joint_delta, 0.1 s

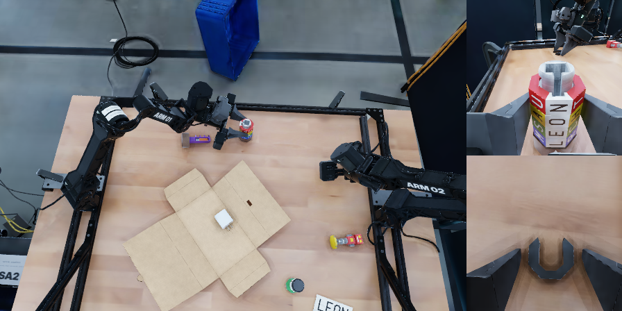R joints -34 63 16 -22 21 43, 165 -339 12, 49 7 -87, 13 -99 0, 61. L joints 43 133 69 46 51 15, 262 -18 61, -16 -96 -21, -99 17 -1, 44. Camera -224 7 992, 38 1 -92, 5 -100 1

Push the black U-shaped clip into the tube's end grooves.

R499500498505498503501 L500500500500500500456
